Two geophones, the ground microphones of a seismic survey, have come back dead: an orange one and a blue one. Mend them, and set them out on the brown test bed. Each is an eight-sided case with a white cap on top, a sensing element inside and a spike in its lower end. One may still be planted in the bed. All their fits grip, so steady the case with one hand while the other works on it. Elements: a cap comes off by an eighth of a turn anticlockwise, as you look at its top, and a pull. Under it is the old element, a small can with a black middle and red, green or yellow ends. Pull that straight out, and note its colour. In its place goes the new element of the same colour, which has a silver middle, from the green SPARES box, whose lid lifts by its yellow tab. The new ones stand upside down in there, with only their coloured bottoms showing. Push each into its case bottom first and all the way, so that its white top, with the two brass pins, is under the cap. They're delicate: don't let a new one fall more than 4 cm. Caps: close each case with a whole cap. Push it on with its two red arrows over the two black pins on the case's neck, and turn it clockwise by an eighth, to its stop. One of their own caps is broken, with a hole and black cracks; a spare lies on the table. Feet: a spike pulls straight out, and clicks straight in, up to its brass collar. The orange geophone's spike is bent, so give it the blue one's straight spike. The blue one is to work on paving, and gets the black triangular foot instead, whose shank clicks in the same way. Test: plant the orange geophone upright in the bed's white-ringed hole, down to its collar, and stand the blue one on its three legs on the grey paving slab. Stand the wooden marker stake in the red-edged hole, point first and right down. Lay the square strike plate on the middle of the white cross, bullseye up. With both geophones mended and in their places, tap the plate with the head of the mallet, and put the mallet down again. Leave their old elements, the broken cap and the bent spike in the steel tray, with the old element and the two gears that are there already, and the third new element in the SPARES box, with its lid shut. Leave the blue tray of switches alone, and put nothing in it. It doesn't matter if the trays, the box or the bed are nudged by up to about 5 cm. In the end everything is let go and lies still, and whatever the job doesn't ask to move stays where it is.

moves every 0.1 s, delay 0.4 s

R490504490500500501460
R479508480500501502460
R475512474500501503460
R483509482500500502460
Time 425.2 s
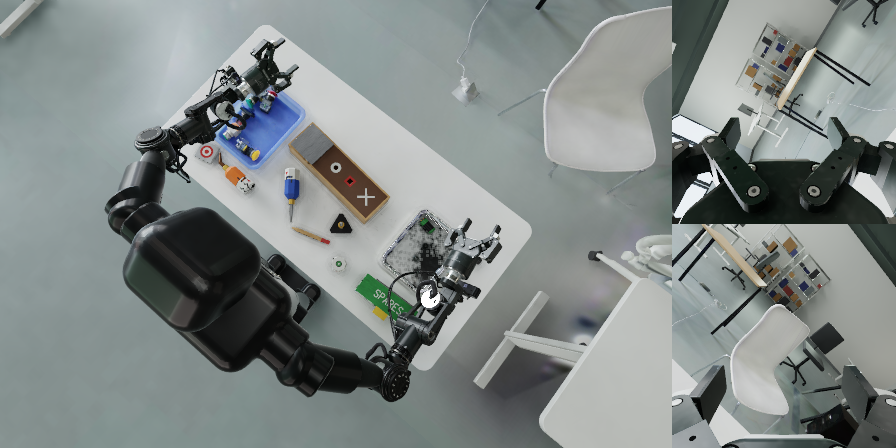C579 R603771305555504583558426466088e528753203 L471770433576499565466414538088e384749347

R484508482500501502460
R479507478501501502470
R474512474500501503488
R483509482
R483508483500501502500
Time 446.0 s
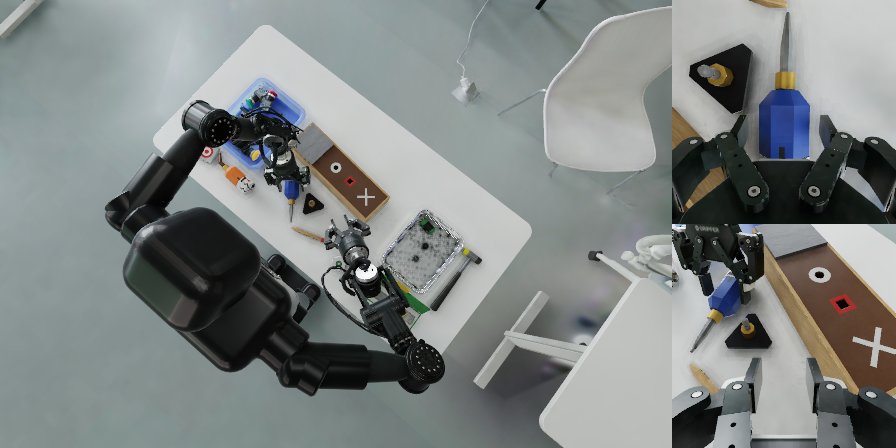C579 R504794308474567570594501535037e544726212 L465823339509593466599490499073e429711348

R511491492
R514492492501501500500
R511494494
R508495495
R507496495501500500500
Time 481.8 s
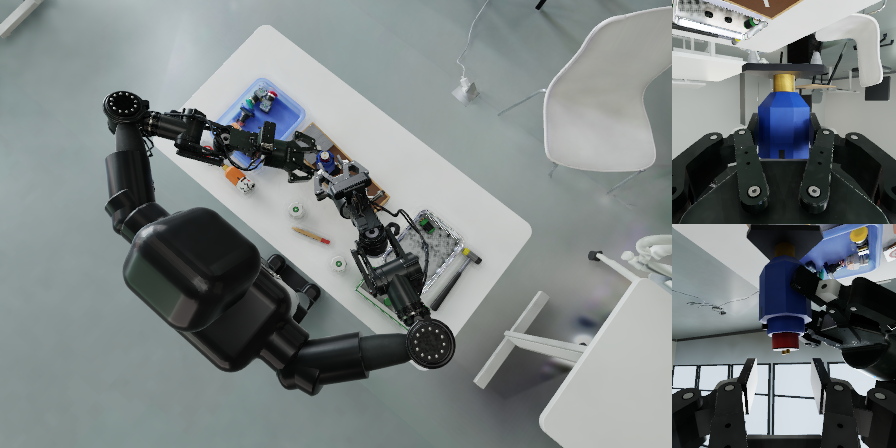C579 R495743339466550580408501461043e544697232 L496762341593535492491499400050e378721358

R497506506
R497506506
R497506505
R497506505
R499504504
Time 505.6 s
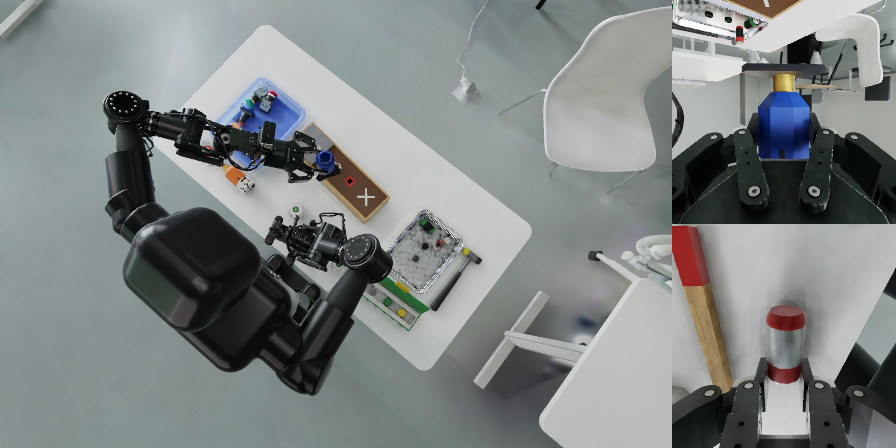C579 R468826294485599507458500409025e518717272 L496762341593535492491499400050e378721358

R501469500
R505457509505502505490
R509452517509504509490e534476473
R513450521511506511490e539478464
R513451522512507513490
R514451523513506514490
R515451523513506514490
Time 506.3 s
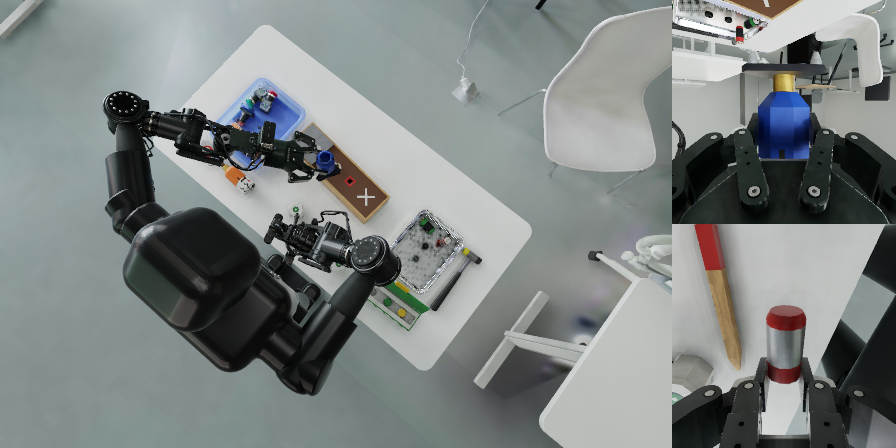C579 R468811296478597513457502410025e524709267 L496762341593535492491499400050e378721358

R515450523513507514490
R515450523513507513490
R515450523513506513490
R514450522513506514490
R515451523513507514490
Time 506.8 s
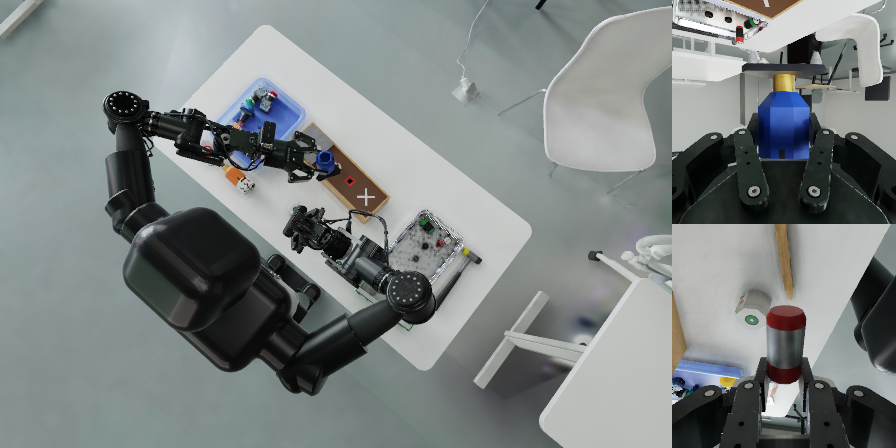C579 R473786307457583536446508416025e538701248 L496762341593535492491499400050e378721358

R515452522512507514490
R514454522512506513490
R514454522513506513490
R514457522513506514490
R514460522512506514490
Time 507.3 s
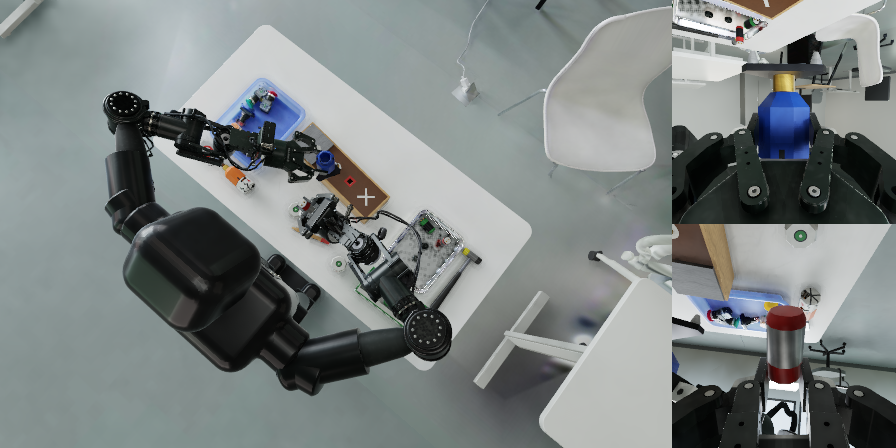C579 R478761318443559557436511424025e544698233 L496762341593535492491499400050e378721358

R514464521512506514490
R513465521512506514490e503518497
R513473520512506514490e502522501
R512479520512505515490
R511490520511505514490
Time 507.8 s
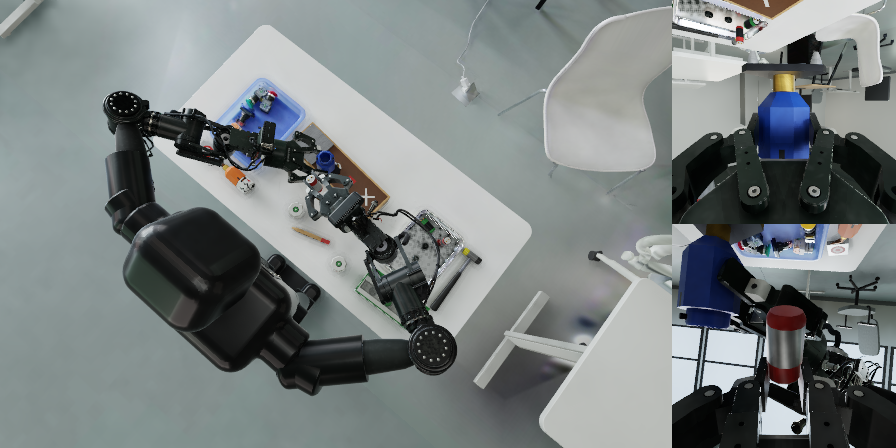C579 R484739329438529573426511433025e546702227 L496762341593535492491499400050e378721358

R509496518510505513490
R506500513506503509490
R504505508504502506490
R503507506504502504490
R502509505502501503490
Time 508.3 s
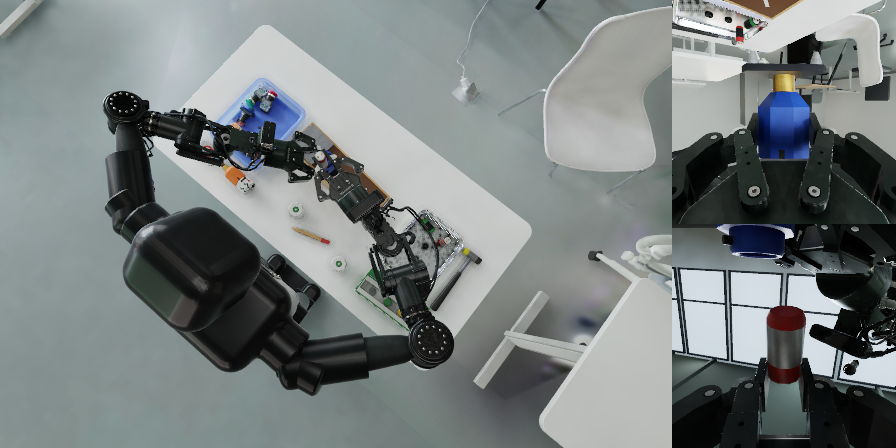C579 R491729340443496582418504443025e546713230 L496762341593535492491499400050e378721358

R502507505502501503490
R502506504502501503490e497519501
R501506503502501502490e496520499
R503506504502501503490
R502504503
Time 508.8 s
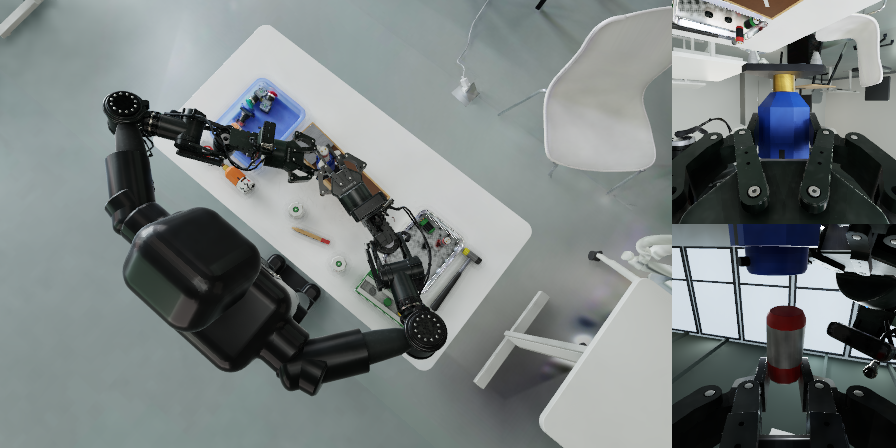C579 R492732342445487583416502445025e545721233 L496762341593535492491499400050e378721358

R501502502
Re499505499
hold
hold
hold
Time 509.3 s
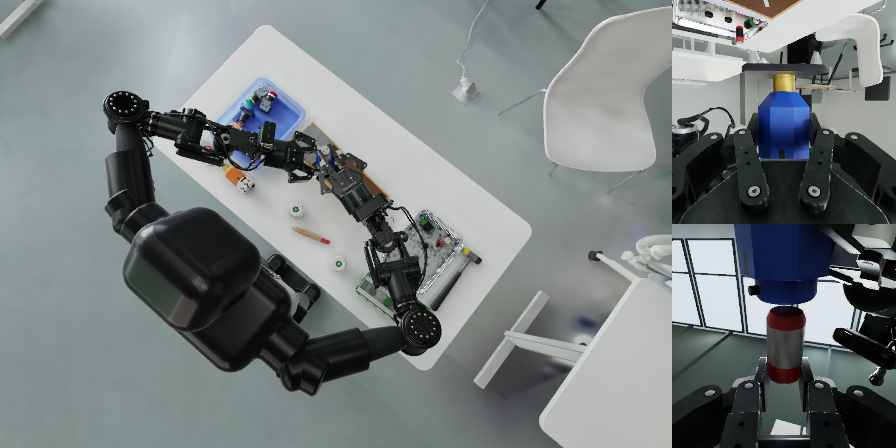C579 R493735344446484583416501446025e543726233 L496762341593535492491499400050e378721358

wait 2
R500501500
R499503500501500501490
R499506500
R500508499
R500509499e497514496
R500508500e496515496
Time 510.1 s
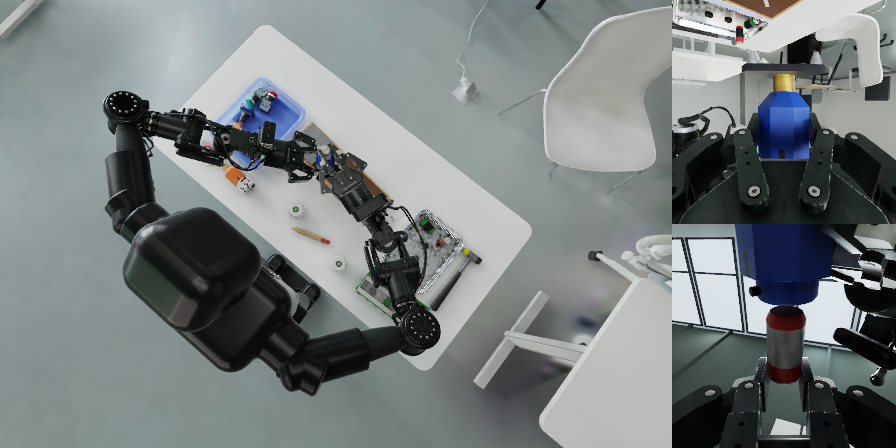C579 R493735344447483583416501446025e543728233 L496762341593535492491499400050e378721358

R501505500
hold
hold
hold
R500507500
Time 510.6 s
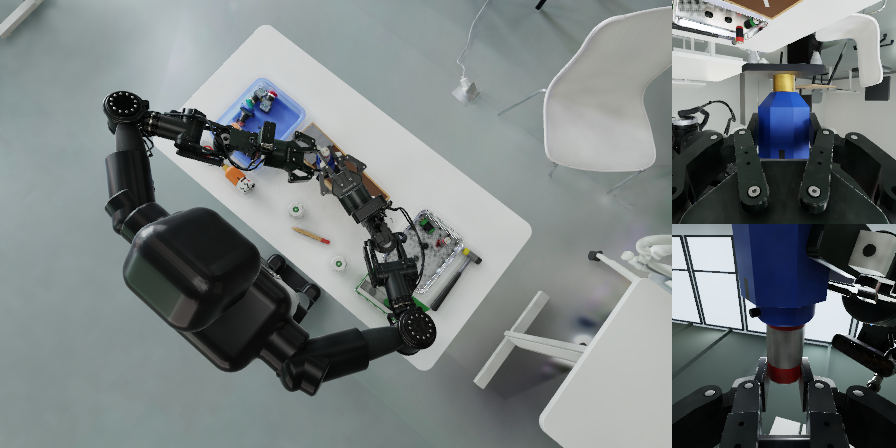C579 R493738344447483583416501446025e542732233 L496762341593535492491499400050e378721358

R500512500
R500514500
R500509500
R500507500e496511497
R500507500e495512496
R500508500
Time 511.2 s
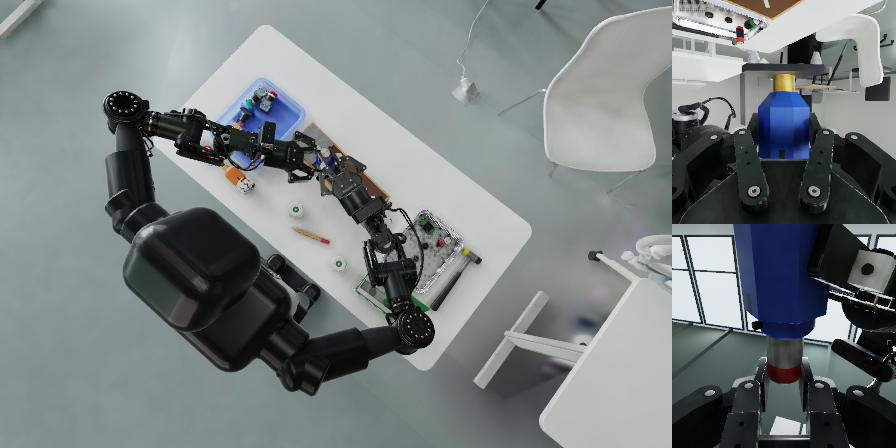C579 R493741344447483583416501446025e541734233 L496762341593535492491499400050e378721358

R500508500
R500507500
R500505500
R500504500
R500504499e498505497
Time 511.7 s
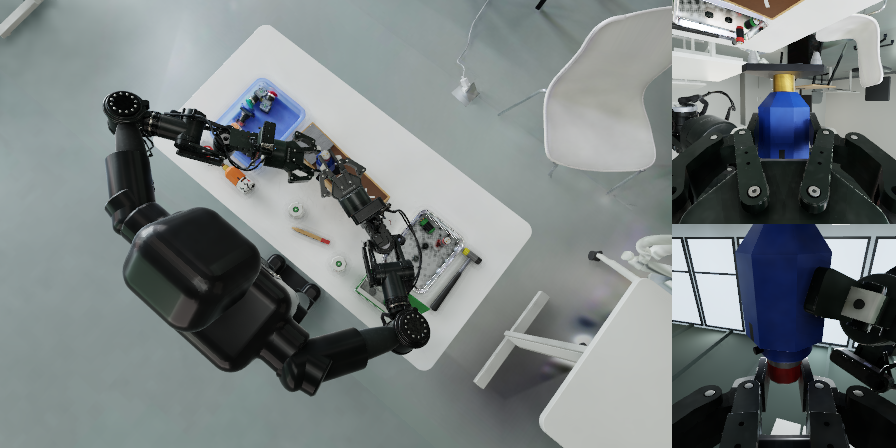C579 R493745344446483583416501446025e539738232 L496762341593535492491499400050e378721358

R500503499e498505497
hold
hold
hold
R500500500500500500540
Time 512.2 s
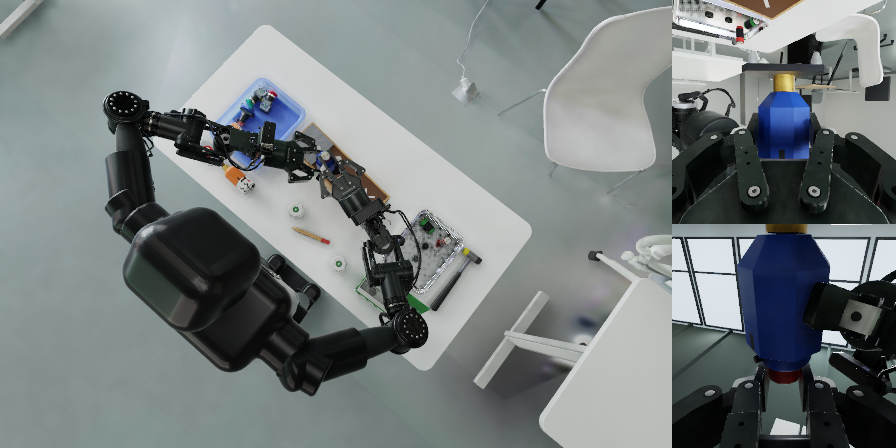C579 R493746344447483583416501446025e539739232 L496762341593535491491499400050e378721358

R500500500500500500540
R500500500500500500537
R500499500500500500517
hold
hold
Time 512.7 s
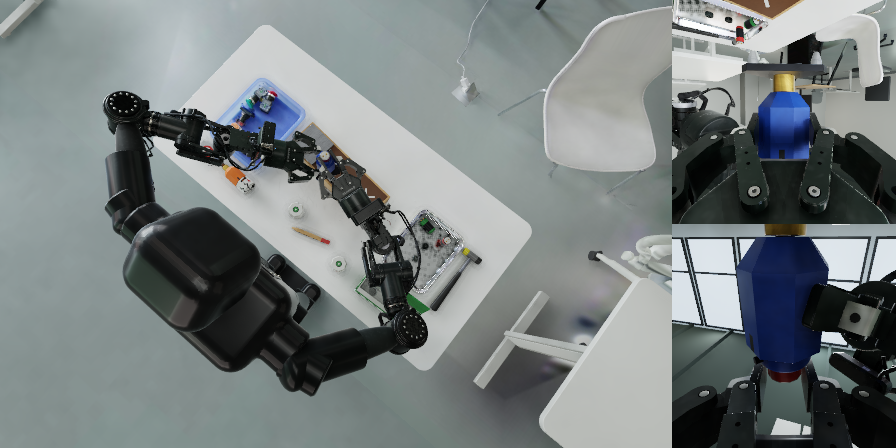C579 R493746344447483583416500446050e539740232 L496762341593535492491499400050e378721358

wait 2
R507499487498499497500
R514498473496498495500
R515498476496499495500
R503506483492497493500
R491514485487495490500
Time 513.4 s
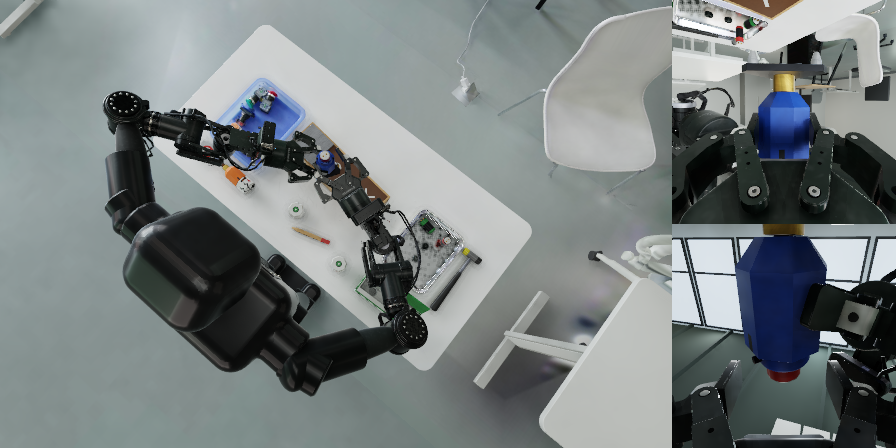C579 R493746342445485582417501445067e540738230 L496762341593535492491499400050e378721358

R484518481485496491500
R482519479485498493500
R485514483489499495500
R486515484490499496500
R483521482488498496500
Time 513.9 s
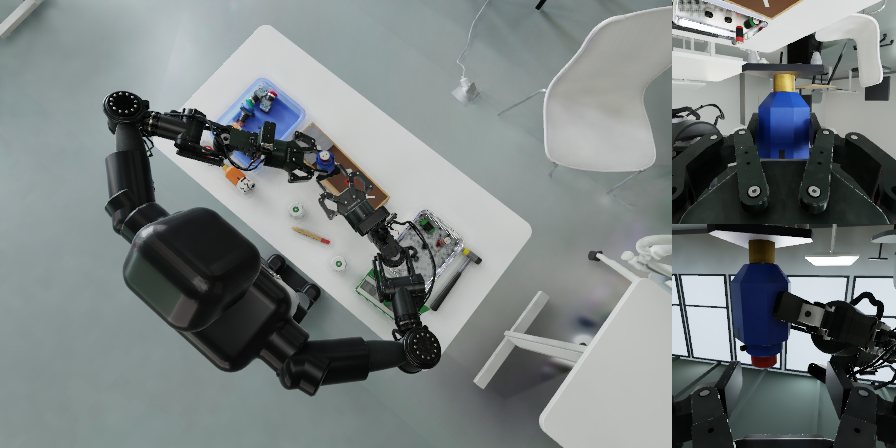C579 R493751331440507580420501440067e544730222 L496762341593535492491499400050e378721358

R482522482488498496500
R484525486491497496500
R486530489493496495500
R486533491492495495500
R490522495495497497500
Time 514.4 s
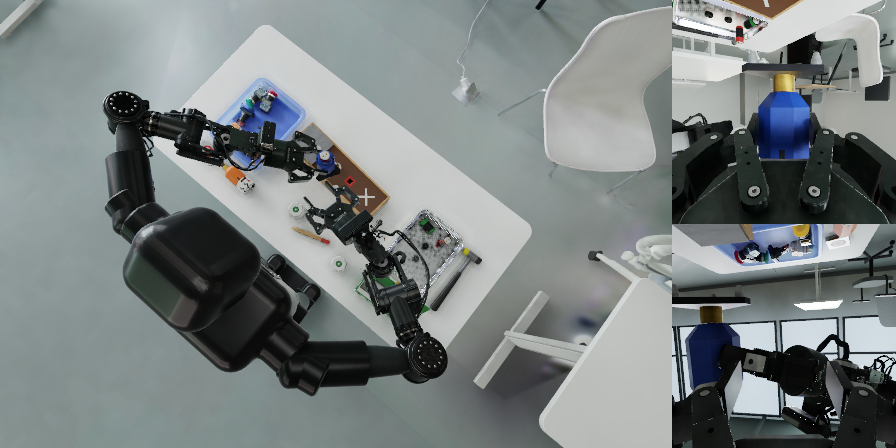C579 R484761322440529574421494439067e545725219 L496762341593535492491499400050e378721358

R492523498498496497500
R492531499498494496500
R491537499496493496500
R493524500498495498500
R494524501499495497500
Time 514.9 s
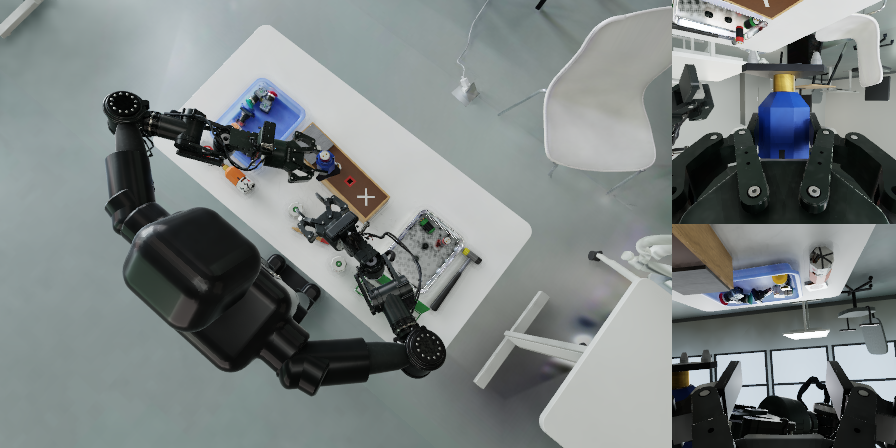C579 R479774319438541567425494434067e545727223 L496762341593535492491499400050e378721358

R493532501499494496500
R492535501499493496500
R493525501499495498500
R495520501499496498500
R496520500499496498500
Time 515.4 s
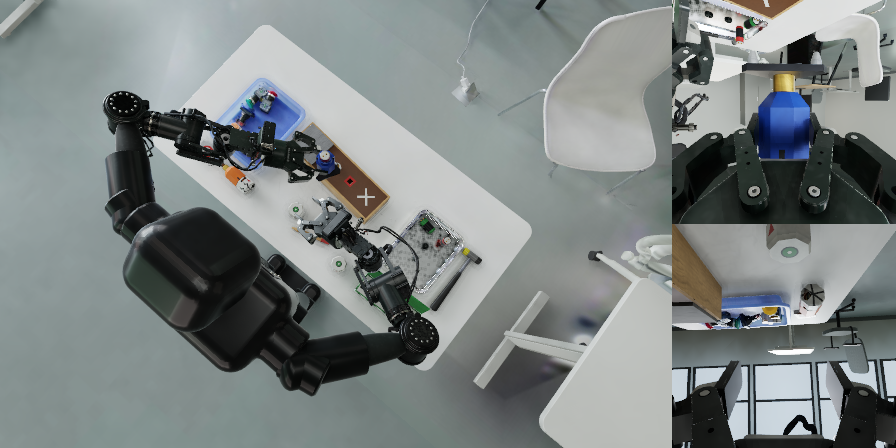C579 R476790319435547559432497427067e542732230 L496762341593535492491499400050e378721358

R496519500499496498500
R496515501500497498500
R496512501500497499500
R496510500
R497509500499498499500
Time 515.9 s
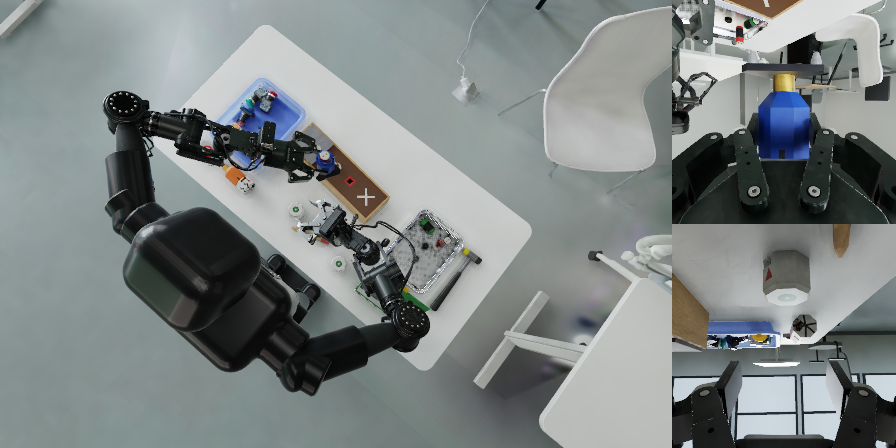C579 R474801319432551553438499421067e539737235 L496762341593535492491499400050e378721358

R497508499e498496510
R498508500500498499500e498495510
R499507501
R499505501500499499500
R498503500
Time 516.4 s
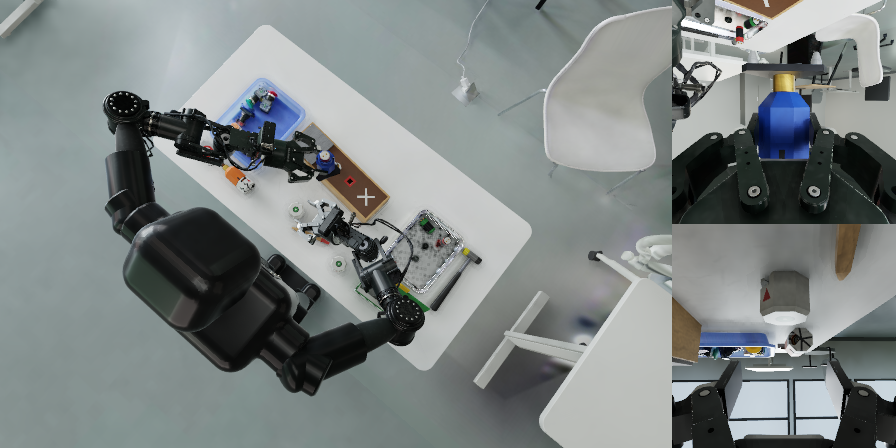C579 R473806319431552550441499419067e537738239 L496762341593535492491499400050e378721358

hold
hold
hold
hold
hold
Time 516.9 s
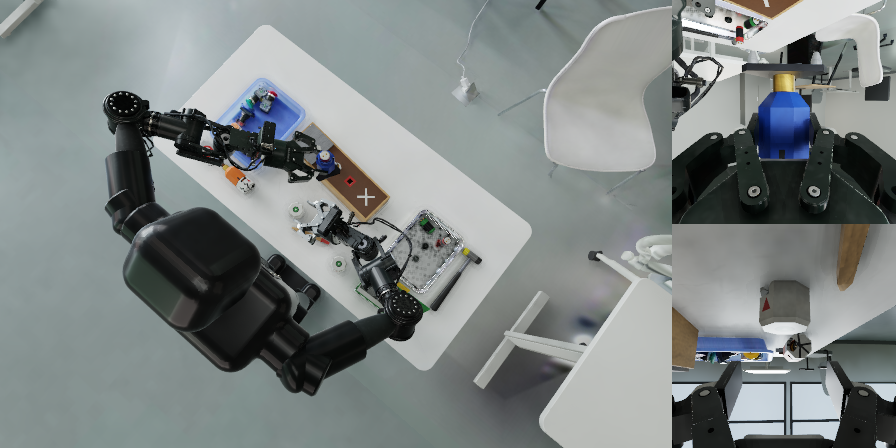C579 R473808319431553549442500419067e536739242 L496762341593535492491499400050e378721358

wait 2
R495511503
R491520506
R488522506
R493512503
R494509502
R494510503e493503509
R493511502e493503510
R495508503
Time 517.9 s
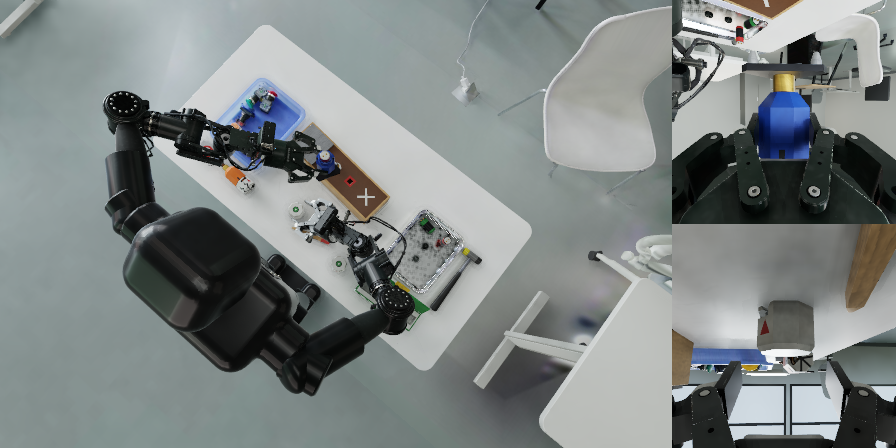C579 R470815322431554549442501419067e533742245 L496762341593535492491499400050e378721358

R497507503
R496506503
R496507502
R495506501
R497505500
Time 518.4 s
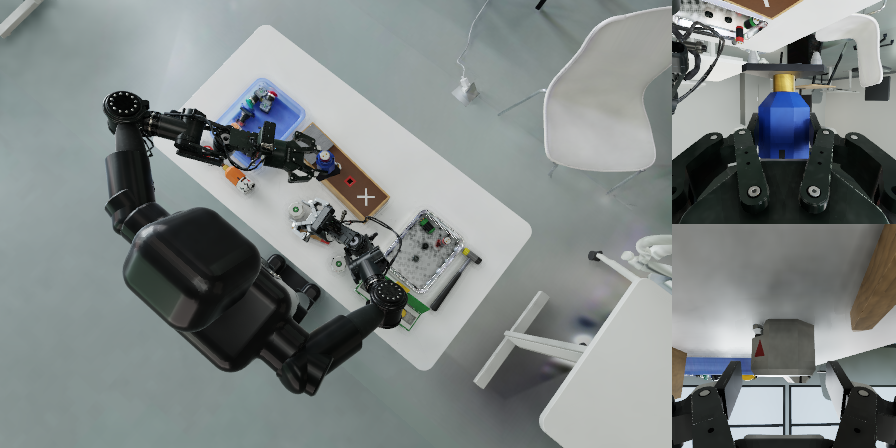C579 R468820323432554549442501419067e529745248 L496762341593535492491499400050e378721358

R498502500
hold
hold
hold
R499500499500500500460
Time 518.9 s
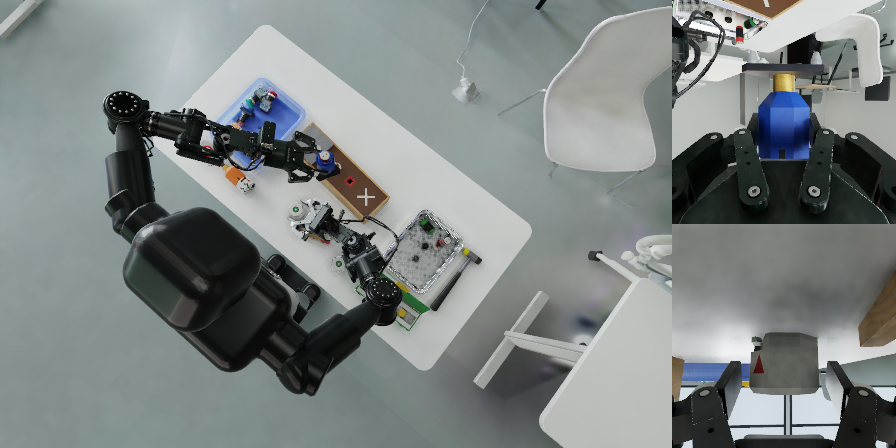C579 R467822324431554549442501419067e527746249 L496762341593535492491499400050e378721358

R499500500500500500460
R500500500500500500460
R501501500500500500460
R501501500500500500460
R500501500500500500460
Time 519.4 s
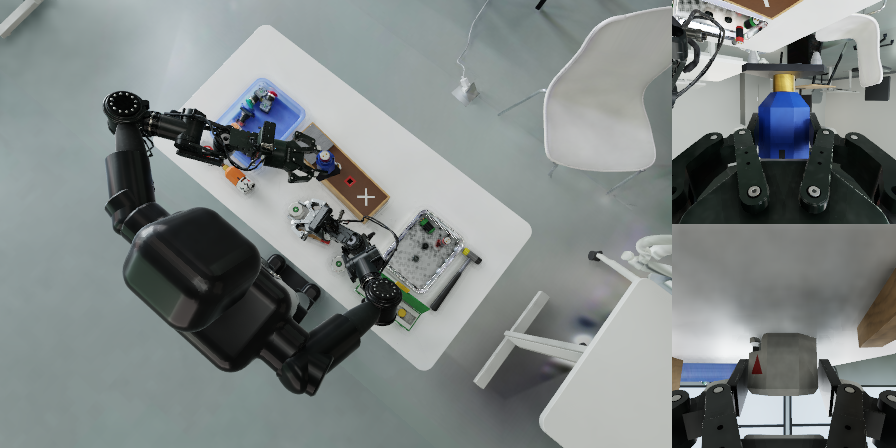C579 R466822324431553549442501418049e527747249 L496762341593535492491499400050e378721358

R501485500
R501470500
R504454499500502500490
R506449496500503500490
R508444494500504501490
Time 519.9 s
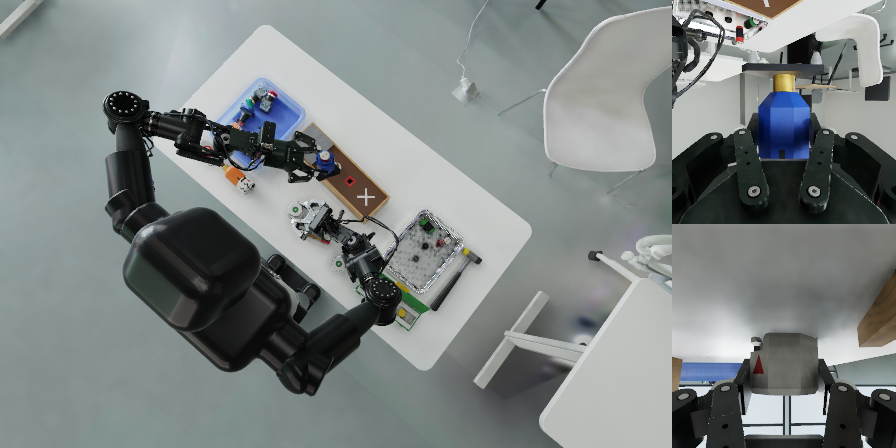C579 R466821323431554548442500418049e529744248 L496762341593535492491499400050e378721358

R510443492500505501490
R510442491500505501490
R511442491500505501490
R510442492500505500490
R510442493500505500490
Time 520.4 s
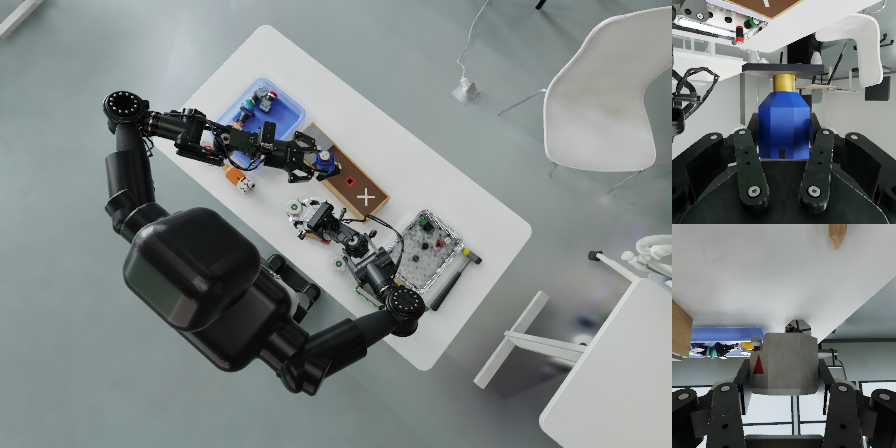C579 R468797320434554551437497422049e539730241 L496762341593535492491499400050e378721358

R510441494501504500490
R512442496502504499490
R512442499503502498490
R512441501504500498490
R514443509507497496490
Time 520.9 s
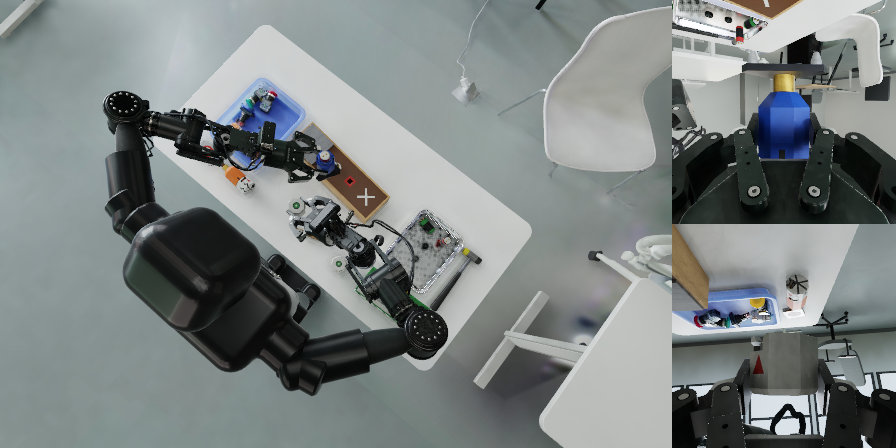C579 R472768315437555556431494428049e545714231 L496762341593535492491499400050e378721358

R516445516510494495490
R519453529510493494490
R521461538510493494490
R517479539504497498490
R514494535499502501490
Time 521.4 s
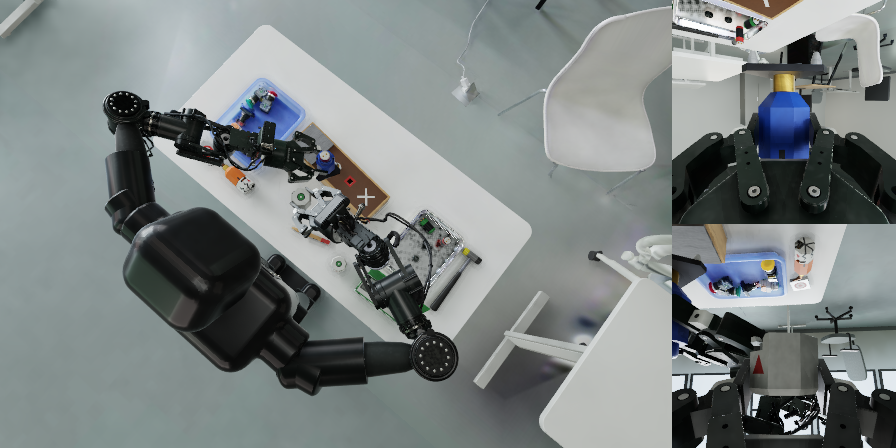C579 R479741317438553558433502426049e545701227 L496762341593535492491499400050e378721358

R511502529496503502490
R507501520497502501490
R504505514498502501490
R503509511498502501490
R503510510
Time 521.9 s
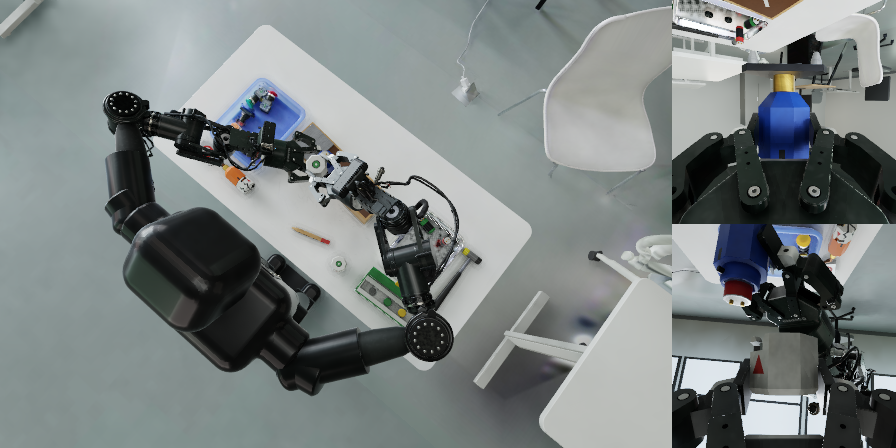C579 R488732335438553558435507425049e543697236 L496762341593535492491499400050e378721358

R503508509499501501490
R502506506
R501505505499501501490
R501504505
R501504505499501501490e497496505
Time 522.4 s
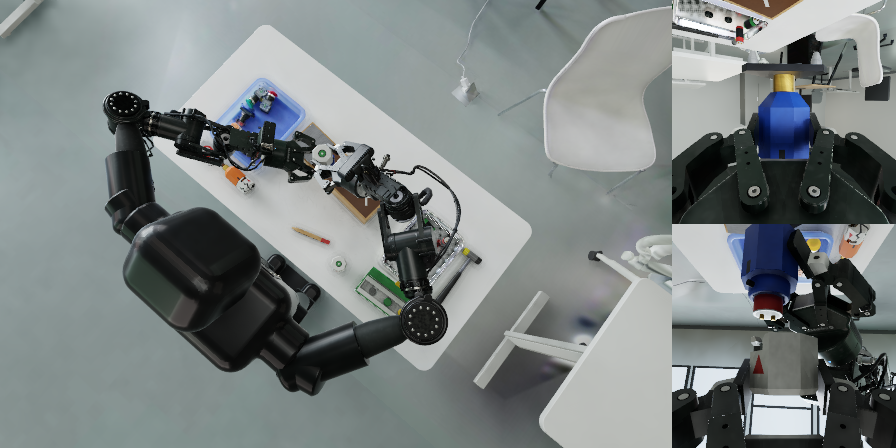C579 R491736341440554559432504427049e541699242 L496762341593535492491499400050e378721358

R501505505e497495505
R501502504
R499500502
R498498501
R498498501
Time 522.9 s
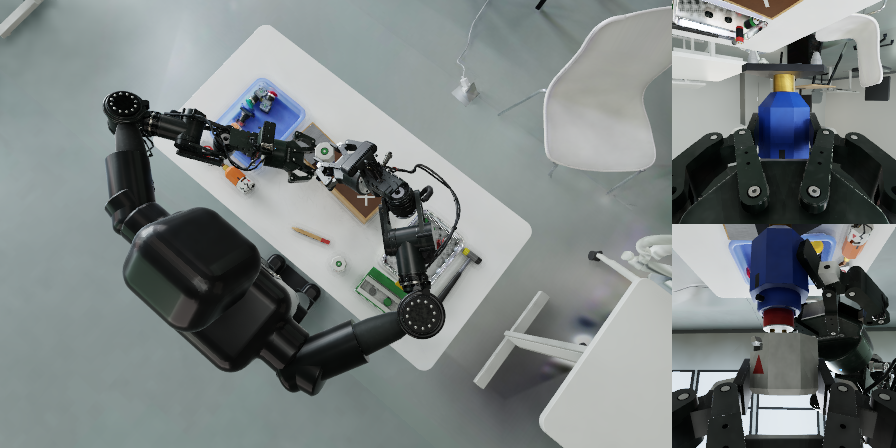C579 R492739343440554559430501428049e541699244 L496762341593535492491499400050e378721358

R499498500
R499498500
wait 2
R499506500
R499511500499500500490
R499513500
R500510501
R501508501
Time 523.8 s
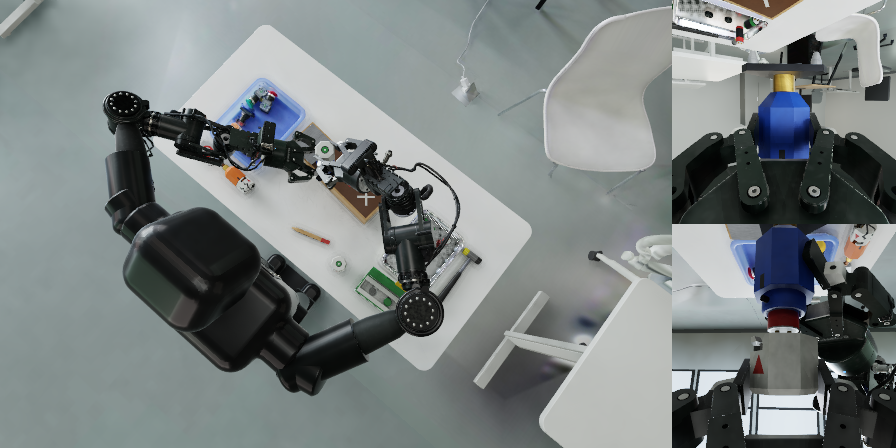C579 R492739344440554559431502428049e540699245 L496762341593535492491499400050e378721358

R500507500
R500507500
R500508500
R500508500
R500506500e499497501
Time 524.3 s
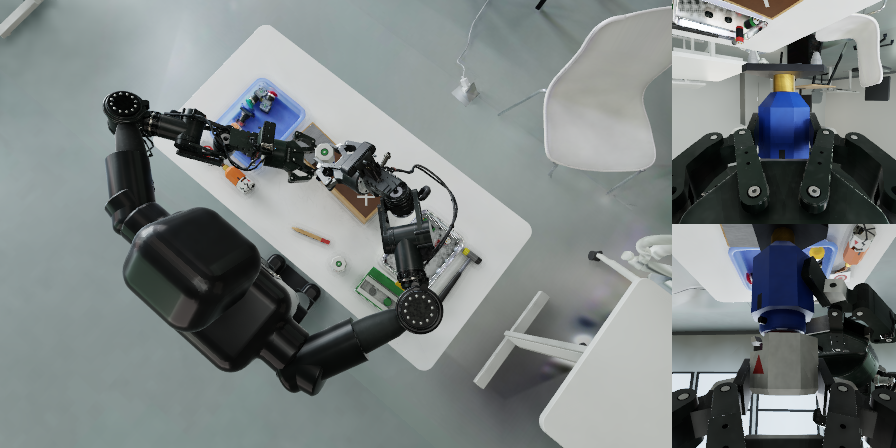C579 R492744344440555559431501428049e540701246 L496762341593535492491499400050e378721358

R500504499e499496501
hold
hold
R500504500
R500506500
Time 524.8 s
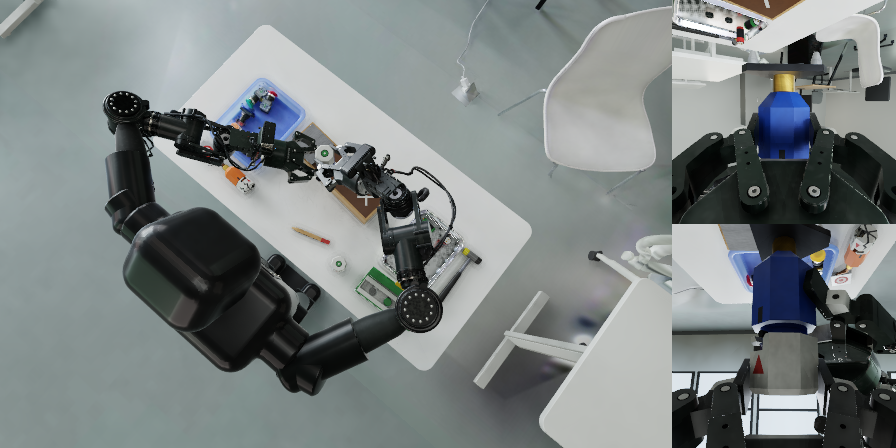C579 R492746344440554559431501428049e540701246 L496762341593535491491499400050e378721358

R500509499
R501510499
R500508499
R500504499
R500503499
R500503499
